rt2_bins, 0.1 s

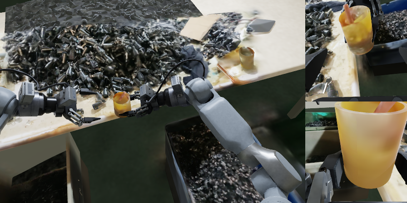R 610 -69 86, 24 94 -25, 97 -24 3, 62. L 599 10 144, 5 -88 -47, -97 7 -23, 98. Camera 102 -29 768, 58 -19 -79, -31 -95 0

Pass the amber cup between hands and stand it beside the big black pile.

0 128 131 128 128 128 130 198 128 128 128 128 128 128 0
